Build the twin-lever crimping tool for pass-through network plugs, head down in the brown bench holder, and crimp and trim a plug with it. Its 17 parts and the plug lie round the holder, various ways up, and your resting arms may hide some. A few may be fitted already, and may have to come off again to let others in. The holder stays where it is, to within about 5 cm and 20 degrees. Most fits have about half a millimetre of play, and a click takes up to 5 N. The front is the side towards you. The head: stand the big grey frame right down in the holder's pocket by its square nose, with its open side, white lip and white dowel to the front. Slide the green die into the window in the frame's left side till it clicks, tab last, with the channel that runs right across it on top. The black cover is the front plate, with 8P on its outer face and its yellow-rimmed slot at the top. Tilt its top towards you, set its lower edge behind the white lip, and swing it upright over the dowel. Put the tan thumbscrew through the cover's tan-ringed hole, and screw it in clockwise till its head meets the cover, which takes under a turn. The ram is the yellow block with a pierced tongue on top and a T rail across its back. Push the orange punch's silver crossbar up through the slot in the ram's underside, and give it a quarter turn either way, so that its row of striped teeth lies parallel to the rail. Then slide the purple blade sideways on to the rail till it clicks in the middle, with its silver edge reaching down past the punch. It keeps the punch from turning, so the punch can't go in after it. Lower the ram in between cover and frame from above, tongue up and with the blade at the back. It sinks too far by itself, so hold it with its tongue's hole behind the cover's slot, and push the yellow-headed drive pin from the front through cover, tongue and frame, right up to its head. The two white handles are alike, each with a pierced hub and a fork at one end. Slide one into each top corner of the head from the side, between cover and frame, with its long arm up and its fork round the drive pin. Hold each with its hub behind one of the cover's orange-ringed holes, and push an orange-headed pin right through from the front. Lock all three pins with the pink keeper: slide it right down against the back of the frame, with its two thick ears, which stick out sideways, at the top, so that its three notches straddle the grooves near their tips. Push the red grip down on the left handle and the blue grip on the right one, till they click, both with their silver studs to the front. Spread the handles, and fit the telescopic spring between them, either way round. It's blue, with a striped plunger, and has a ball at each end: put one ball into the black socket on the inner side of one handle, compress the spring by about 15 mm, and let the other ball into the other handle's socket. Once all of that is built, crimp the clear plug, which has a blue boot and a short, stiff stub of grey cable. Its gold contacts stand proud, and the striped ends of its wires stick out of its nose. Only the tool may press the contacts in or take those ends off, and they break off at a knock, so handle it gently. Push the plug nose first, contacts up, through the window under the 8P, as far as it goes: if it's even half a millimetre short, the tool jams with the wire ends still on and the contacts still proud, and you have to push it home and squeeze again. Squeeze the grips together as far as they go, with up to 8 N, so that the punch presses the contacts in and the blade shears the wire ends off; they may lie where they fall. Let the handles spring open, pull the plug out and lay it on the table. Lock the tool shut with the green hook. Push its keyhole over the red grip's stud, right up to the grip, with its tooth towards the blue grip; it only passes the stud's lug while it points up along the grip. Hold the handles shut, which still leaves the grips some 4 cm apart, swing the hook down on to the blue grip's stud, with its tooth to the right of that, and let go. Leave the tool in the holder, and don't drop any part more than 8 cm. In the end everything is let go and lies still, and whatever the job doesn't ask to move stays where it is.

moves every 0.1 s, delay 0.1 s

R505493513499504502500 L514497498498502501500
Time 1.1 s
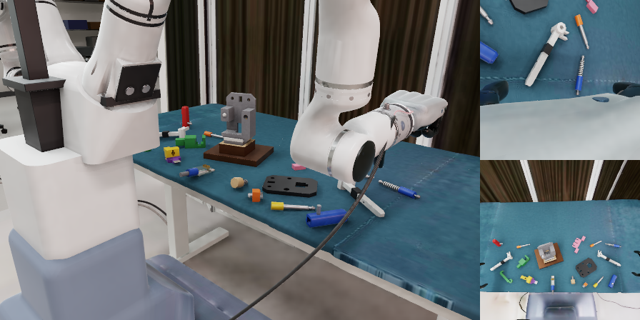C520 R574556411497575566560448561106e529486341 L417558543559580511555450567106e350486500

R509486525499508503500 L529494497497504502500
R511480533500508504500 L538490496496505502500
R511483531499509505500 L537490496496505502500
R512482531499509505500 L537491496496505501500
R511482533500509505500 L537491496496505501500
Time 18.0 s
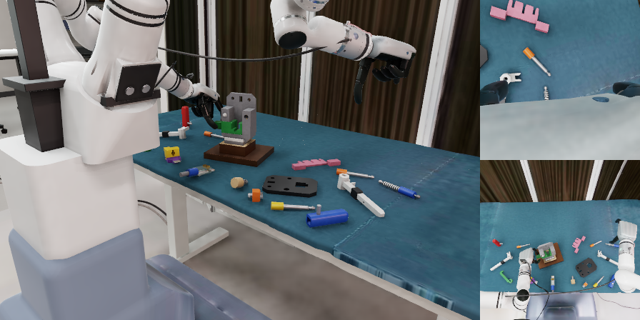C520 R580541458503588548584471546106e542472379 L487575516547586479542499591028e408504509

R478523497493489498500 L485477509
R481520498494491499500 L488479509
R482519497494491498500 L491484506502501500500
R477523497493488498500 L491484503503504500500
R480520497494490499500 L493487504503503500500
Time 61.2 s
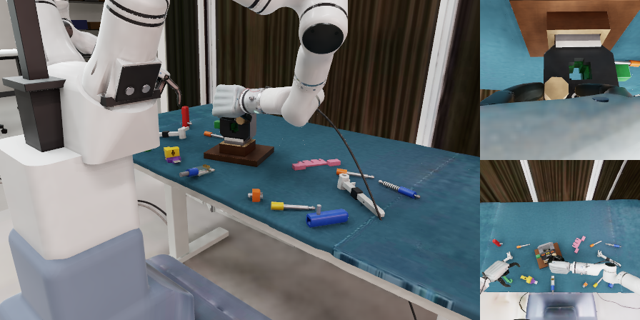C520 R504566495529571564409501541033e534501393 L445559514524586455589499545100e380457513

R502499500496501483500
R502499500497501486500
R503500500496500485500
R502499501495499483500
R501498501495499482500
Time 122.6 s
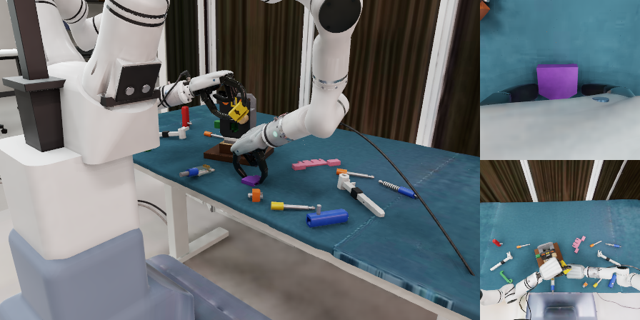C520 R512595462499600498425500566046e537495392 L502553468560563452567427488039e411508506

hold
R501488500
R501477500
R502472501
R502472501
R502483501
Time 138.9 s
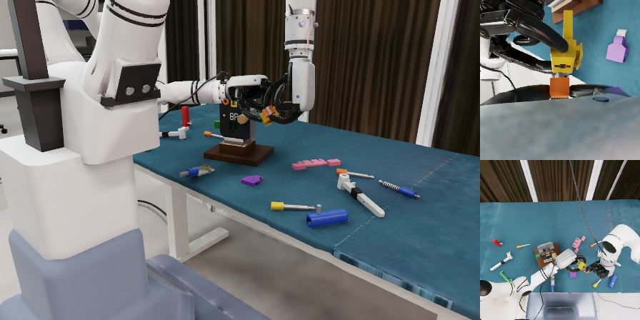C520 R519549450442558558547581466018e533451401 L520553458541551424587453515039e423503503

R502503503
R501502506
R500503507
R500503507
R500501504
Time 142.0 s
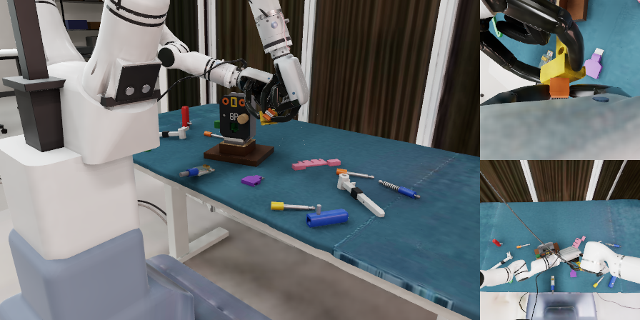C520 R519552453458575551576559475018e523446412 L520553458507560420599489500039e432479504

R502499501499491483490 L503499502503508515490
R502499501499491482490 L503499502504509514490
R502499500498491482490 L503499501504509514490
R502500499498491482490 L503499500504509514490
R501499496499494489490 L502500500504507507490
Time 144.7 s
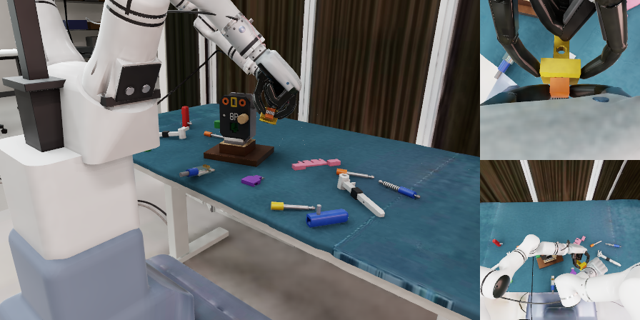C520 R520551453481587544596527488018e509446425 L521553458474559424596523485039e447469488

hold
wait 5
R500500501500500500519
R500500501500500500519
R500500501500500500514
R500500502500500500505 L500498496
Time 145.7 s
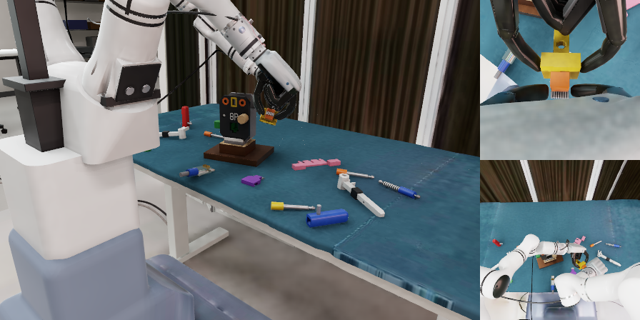C520 R520552453481588544595527488024e509446425 L521553460474560425596523486039e447469488

R500500502 L500498495
L500499496
L499500497
R502487495 L500500497
R505475489 L500500498
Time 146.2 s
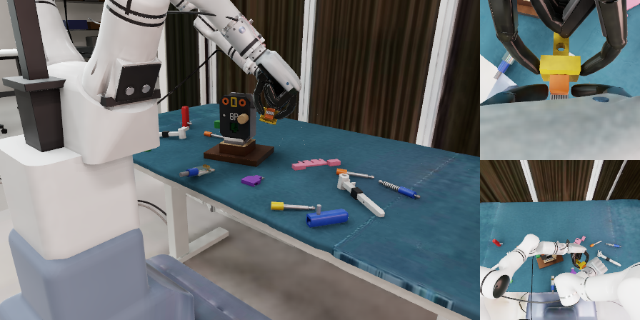C520 R520551453480588544595527488024e509446425 L521553459474560424596523485039e446468489

R505481492 L497498501504503494490
R502494498 L493495504509505487490
L492492507509504486490
L492492507509504487490
L492493507509504487490
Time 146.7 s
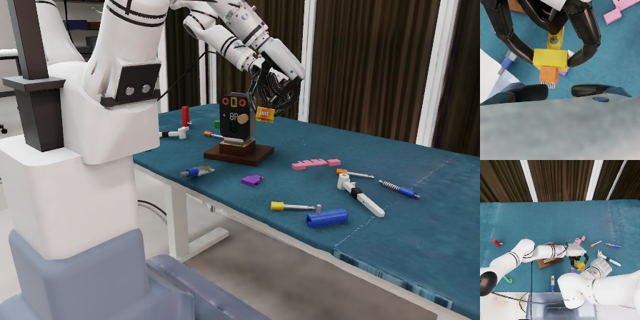C520 R521546450481588544596527488024e510441421 L518552460479574436597508478039e441464494

L492492506508504486490
L491493507509505486490
L491493506509505487490
R504494503502499499500 L491493506509504487490
R509488505503498498500 L491493506509505486490
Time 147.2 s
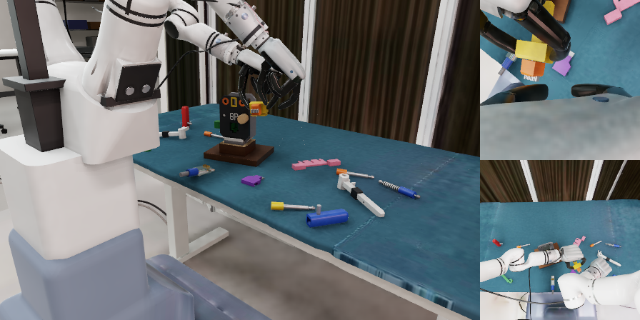C520 R521545450481588544596527488024e510441421 L514549463495588453593488466039e431463504

R515488517506496497507 L491495505507504488490
R518492527508495495507 L493495505506504490490
R518495528508495495505 L494496504505503492490
R518494528508494495500 L495496504506503491490
R519492531509493494500 L493495501506504491490
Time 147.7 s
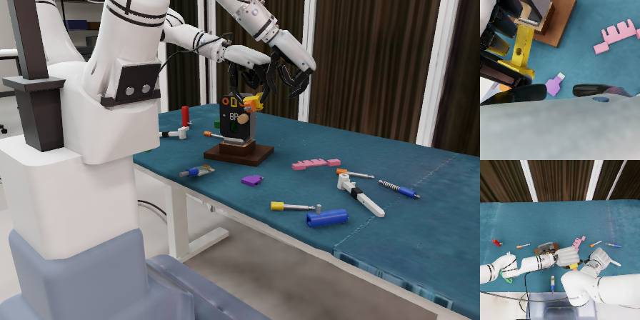C520 R528541460482583552598521499027e511440419 L511546466510594467587475456039e422466510

R519492532508493494500 L493496503506504491490
R511496519505496496500 L496497503504502494490
R510494518505496496505 L496498503504503494490
R513491524506493494505 L495496504506504491490
R515489528508492493505 L494497505507504491490
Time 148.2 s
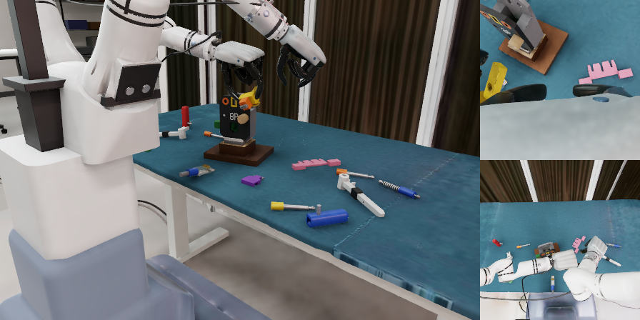C520 R535537473484578561599512511028e512441419 L508544466522594475579468448039e418468512

R515489528508492493508 L493498504507504491490
R515488529507492493508 L493497504507504490490
R514489527507492494506 L493497504506504491490
R513488527507492493500 L493497503507504490490
R513486528508491492500 L492498505509505489490
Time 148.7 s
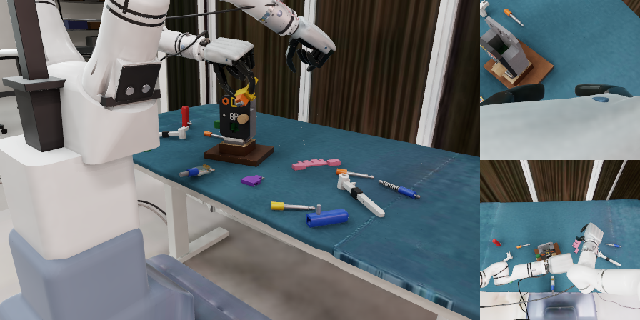C520 R542530488483571569597498526033e514443419 L505542468537592485568462438039e413471514

R509488523506492493500 L492499503506504492490
R507487522505490492500 L493499505507504491490
R506482526507488491500 L492498506509505488490
R505487518505492494500 L493500504506504492490
R503487516504491493508 L493499504506504492490
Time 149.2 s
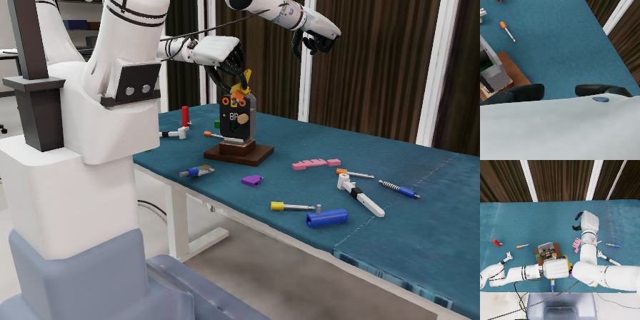C520 R546522500480564574589481541033e517445419 L502540470553584494555460427039e409475516

R501481521505488490508 L492497506510505488490
R500477523506486488507e502501499 L490498506511506486490
R498479522506485489506 L490498506510506486490
R495483518504485488505 L490498506510506486490
R493485515503485488500 L490498506511506486490
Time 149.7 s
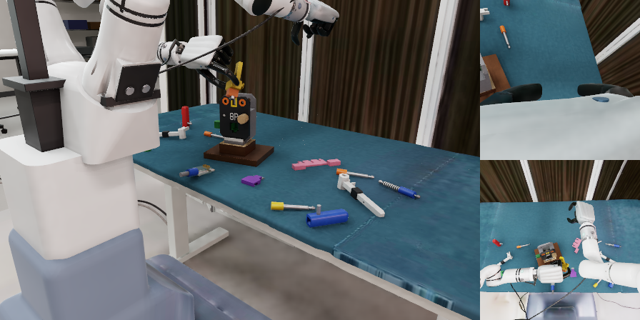C520 R545513510474561574573463557038e519447417 L498538473571570501538462416039e406479516

R489489511502485488505 L490498506511507486490
R487492508501485488505 L490498506511507486490
R486495506500485488509 L490498506511506486490
R486496504500485488508 L490498506511506486490
R484501500500485488506 L491497506511506486490
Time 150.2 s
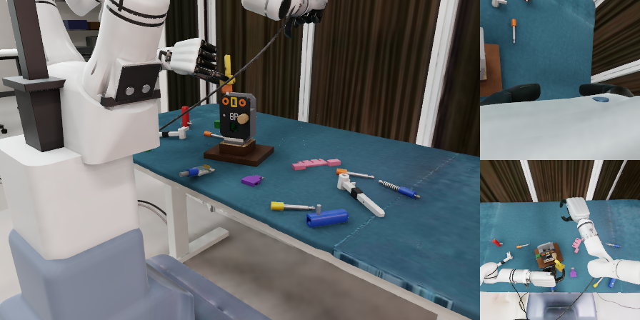C520 R538508515467566568546449572043e522448415 L494536475588548504519473406039e404485516

R483504498499485488500 L491496506510507486490
R483509495497485488500 L491496505510507486490
R482512492496484488500 L491497506511506486490
R482515488496485488509 L495499503506503492490
R482517486496485488509 L498500501
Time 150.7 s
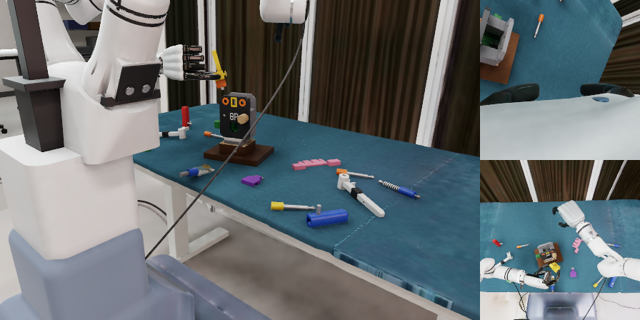C520 R529512513464575555513445583045e524450413 L489533478597525501504488401039e405490515

R482521484496485489507
R483523483495485489505
R484527482494487490500
R487528481495488490500
R491524484496491492500e506509497
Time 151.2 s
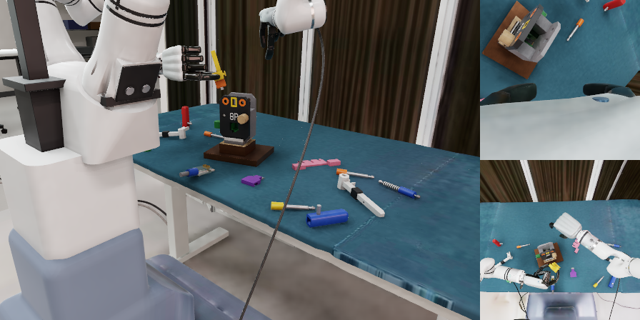C520 R520523505468586540482453586050e526452412 L489533478597524500503489401039e405490515

R493525484496492494505e507511497
R493528483496492494505
R494533480495491494500
R496521487497494496500
R496520487497495496505
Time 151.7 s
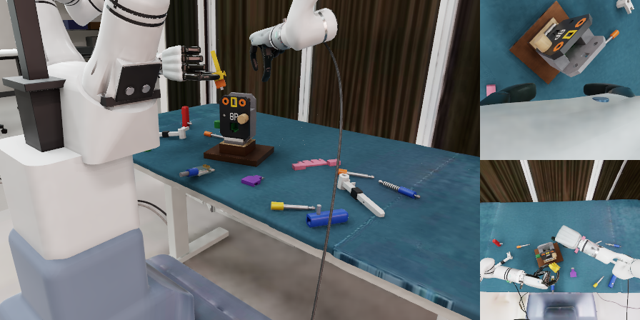C520 R517536496473592529465462586051e528457412 L489533478597524500503489401039e405490515

R494525484497493495505
R493533479495492494500
R496521487497495496500
R495521487497494496500
R495526484496493494500
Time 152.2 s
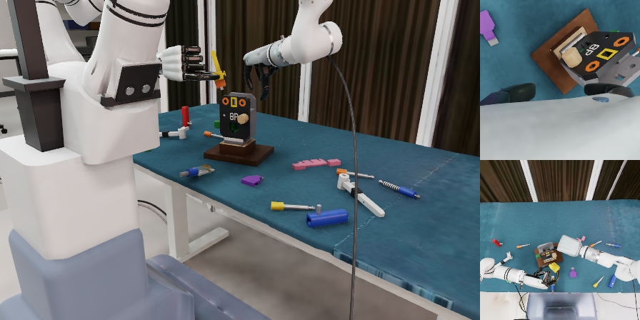C520 R515547489478595522453470583052e529462413 L489533478597524500503489401039e405490515

R493533478495492494500
R496521486497495496500
R497521486497495496500
R497525483496493495500
R496532477494492495500
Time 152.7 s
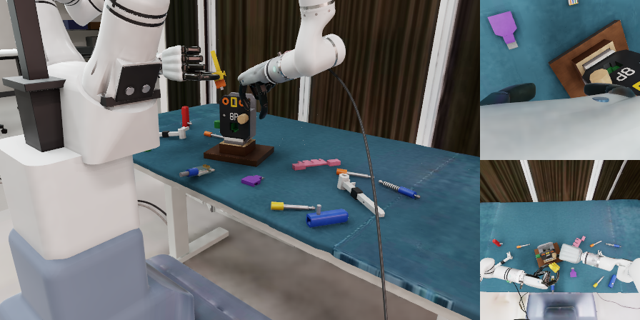C520 R513559481485598514442480579052e530467414 L489533478597524500503489401039e405490515

R498521485497495497500e503510497
R499520485497495496500e504510496
R499525481496494495500
R498529478495494495500
R499521484497496497500
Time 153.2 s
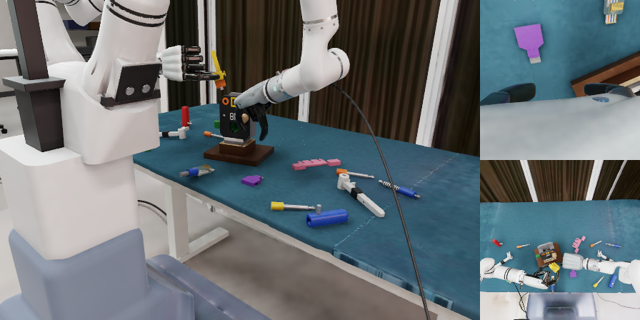C520 R512571472492599506433490574052e531472414 L489533478597524500503489401039e405490515

R500516487498496498500
R500515488498496497500
R499515488497496497500
R499513490498497498500
R500511492498498499500
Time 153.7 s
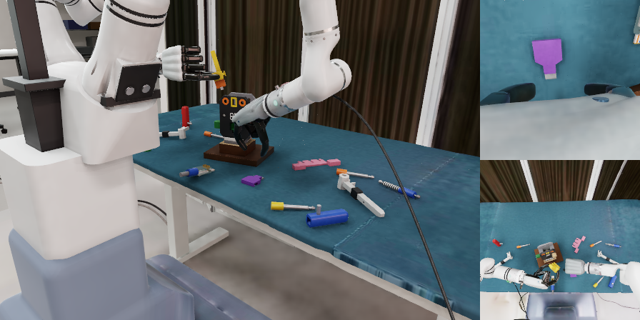C520 R512579466496600501428497569052e531476414 L489533478597524500503489401039e405490515

R499509493498498499500
R499507495
R499507494499498499500
R500507494
R500507494499498498500
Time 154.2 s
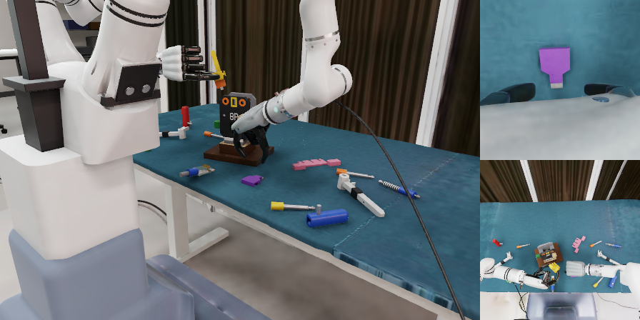C520 R512583463498600499426499568052e531479414 L489533478597524500503489401039e405490515

R500505496
R499503498
R498501499
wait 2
R499510499500498500500
R500518499
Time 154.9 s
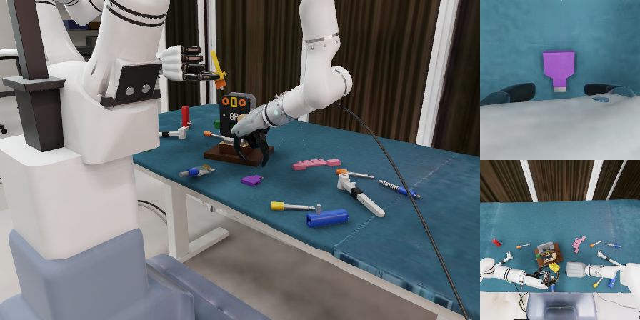C520 R512585462500600498425501566052e530480414 L489533478597524500503489401039e405490515

R500519498499498501500
R499515498
R499508499
R499507499500499500500
R501507500
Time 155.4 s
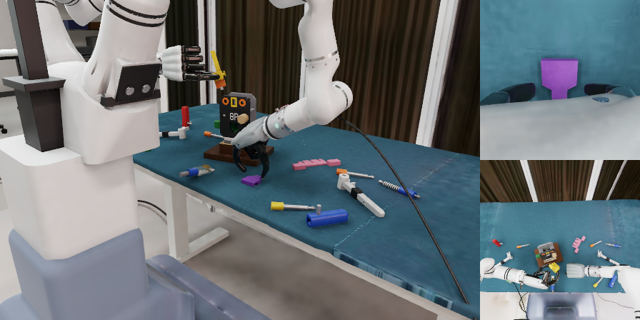C520 R512591462499600498423501564052e530487413 L489533478597524500503489401039e405490515

R500506499
R500506499
R500507499
R499508499
R499506499500500500484
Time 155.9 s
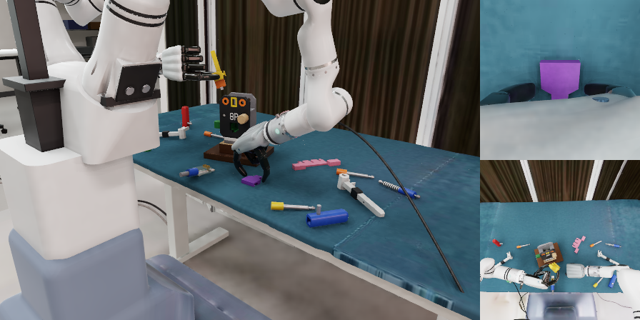C520 R513595462500600498423501564052e529491413 L489533478597524500503489401039e405490515

R500503499500500500484
R501502499500500500460
R501501499500500500461
R500501499500500500466
R500501499500500500466
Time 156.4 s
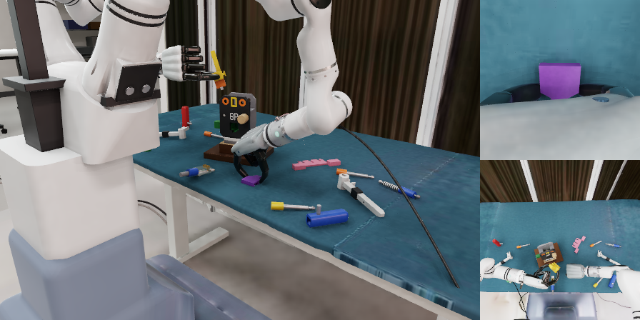C520 R512596462500600498423501564039e529492413 L489533478597524500503489401039e405490515

R500501499500500500466
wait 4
R500487500
R500474500
R501468504500502502490
R501472504499503504490
R498474503496505508490
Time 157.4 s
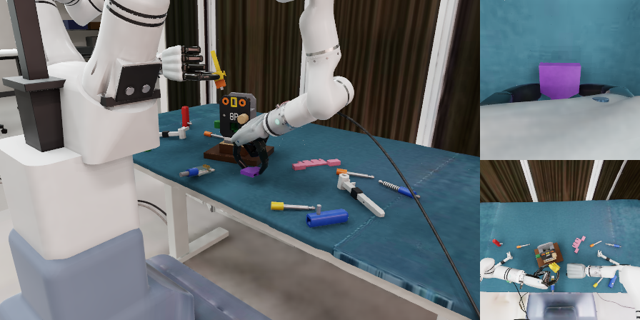C520 R512588461497600496424501565039e530484413 L489533478597524500503489401039e405490515

R496474503494507510490
R495474503494509512490
R495474503493510513490
R495474502493510513490
R495473503493509513490
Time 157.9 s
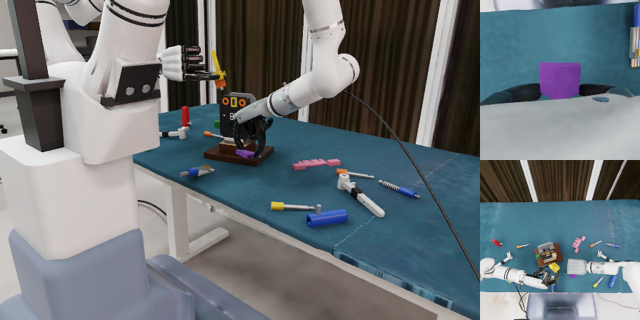C520 R509576460475596485435495576039e530475414 L489533478597524500503489401039e405490515

R495473502493509513490
R495473502493509513490
R494474502493509514490
R495474502493509513490
R494474501493509513490
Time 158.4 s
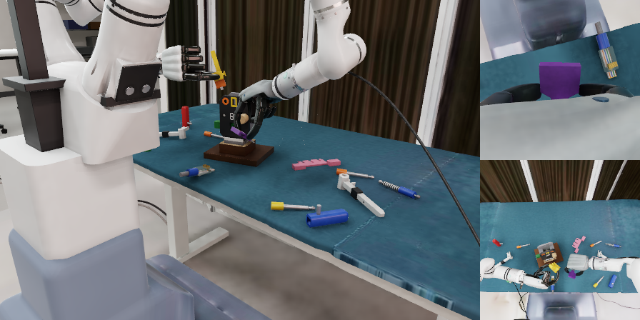C520 R506564460448582477452494587039e530467414 L489533478597524500503489401039e405490515

R494474502493509513490
R494474502493510513490
R495474502493510513490e501484493
R495474502493510513490
R494474501493509513490
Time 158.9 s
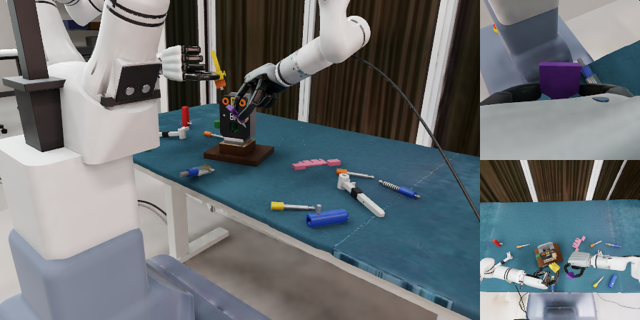C520 R502552459425563478470498595039e530460412 L489533478597524500503489401039e405490515

R494474501492509513490
R494474501493509513490
R494474500493509513490
R494474500493510513490
R494477503494509512490
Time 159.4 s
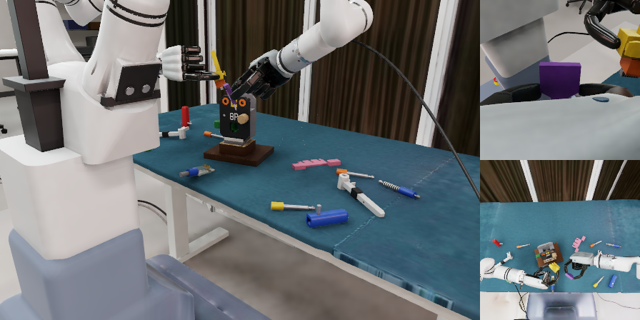C520 R499540458409539484486508599039e529454410 L489533478597524500503489401039e405490515

R495480505495507510490
R498488508497504505490
R499494510
R499497510
R499498510
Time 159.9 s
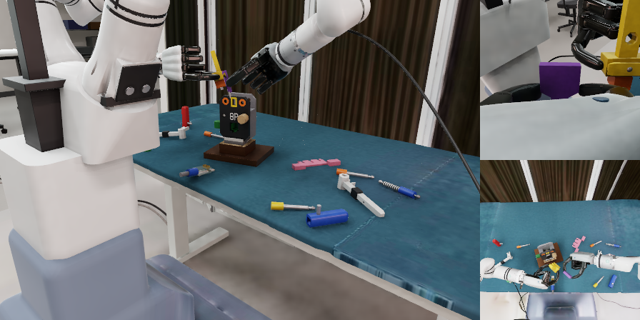C520 R497535461404527490494515599039e527450410 L489533478597524500503489401039e405490515

R499498510
R499497510501500501490
R499497508
R499497504
R499497503
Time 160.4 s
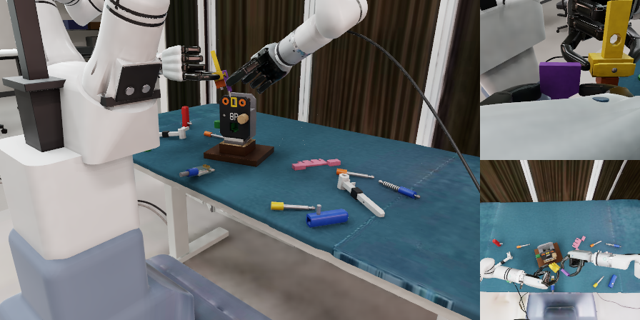C520 R497535464404527490494514599039e527451411 L489533478597524500503489401039e405490515

R499497503
R499497502
R499497502
R499497502
R500498501
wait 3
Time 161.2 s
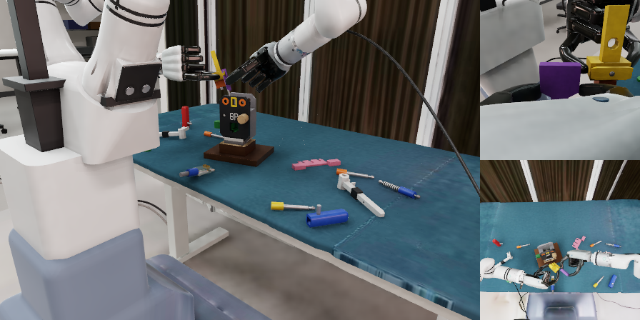C520 R497534464404527490493514599039e527451411 L489533478597524500503489401039e405490515

hold
R500501503501500500490
R501501505502500500490
R500502506
R499502507
R499501504
R499501505
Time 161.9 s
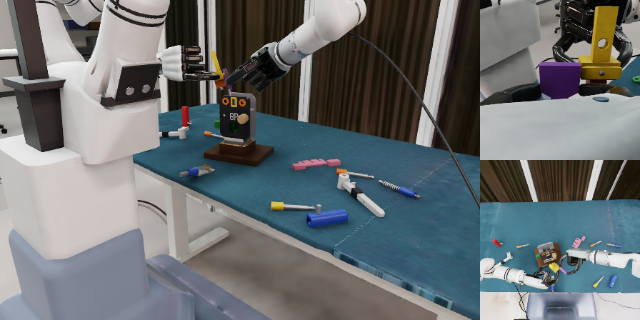C520 R497535467404527491494512599039e527452412 L489533478597524500503489401039e405490515

R499502506
R499502505
R499501502
hold
hold
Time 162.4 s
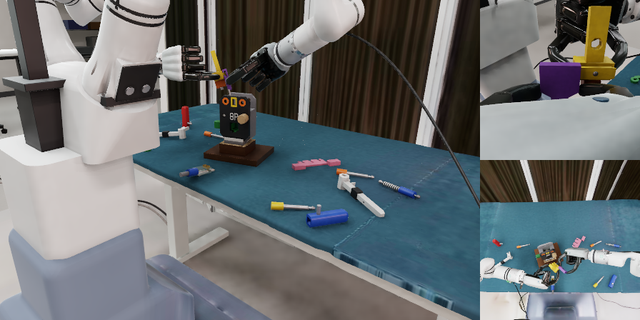C520 R497535469404527491494512599039e526453413 L489533478597524501503489401039e405490515

hold
R499501505
R499501507
R499502508
R499502507
R499501507
R499501507
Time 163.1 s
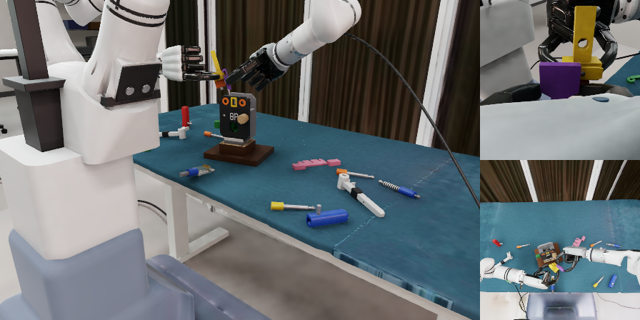C520 R496535472404527491494512599039e526454414 L489533478597524501503489401039e405490515

R499501507
R499501503
hold
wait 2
R500501503
R499501506
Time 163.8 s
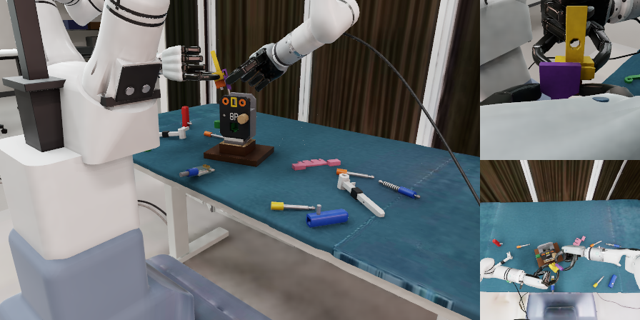C520 R496536474404527491494512599039e525455415 L489533478597524501503489401039e405490515

R499501506
R500501506
R500501506
R500501505
R500501503
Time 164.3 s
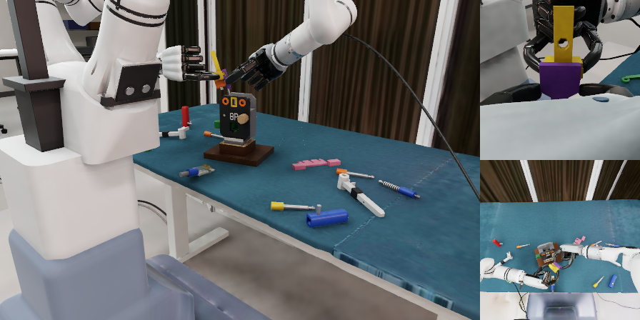C520 R496536477404527491494512599039e525456417 L489533478597524501503489401039e405490515

hold
hold
hold
L500500500500500500522
L500500500500500500522
L500500500500500500517
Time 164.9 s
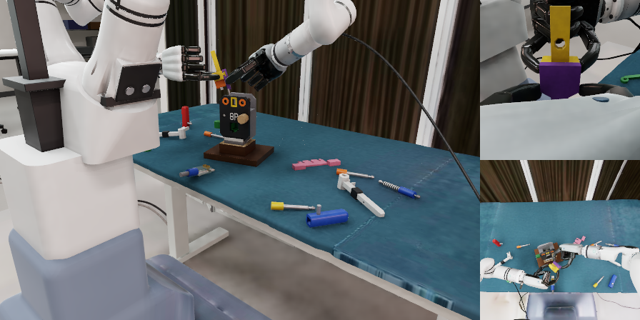C520 R496536477404527491494512599039e524456417 L489533478597524500503489401042e405490515

L501501500501500500506
hold
hold
hold
L498496501499501508500
L495491501499502515500
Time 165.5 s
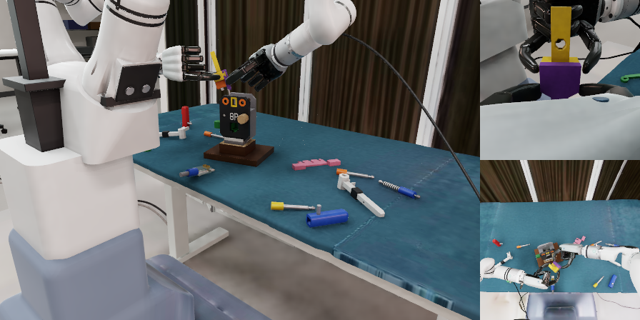C520 R496536477404527491494512599039e524456417 L489533478596526500503488401048e405488515

L495486504500502517500
L495487504500501517500
L496488504500501517500
L496489504500502517500
L499488504501502517496
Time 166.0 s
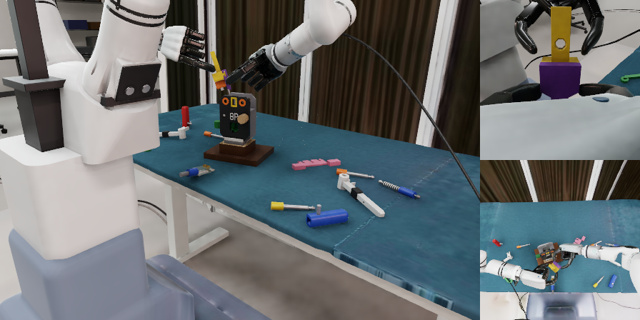C520 R496536477404527491494512599039e524456417 L486528478583555495504486401048e406471516

L501489503500502516500
L502489502500502516500
L502491503500502517500
L503490504501502516495
L503490504501502516495
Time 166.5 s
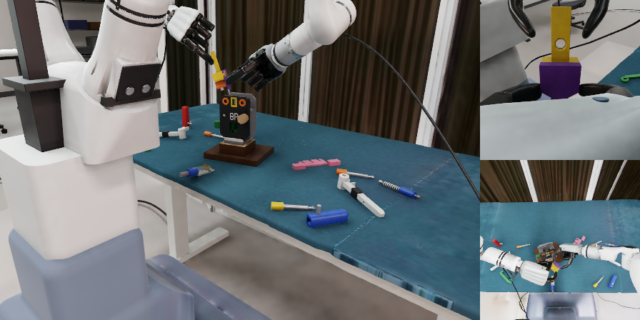C520 R496536477404527491494512599039e524456417 L486524479561579491505485401048e413459512

L503490503500502516495
L503491502500503516500
L503492501500503516495
L503492501500503516500
L502496501500502509500
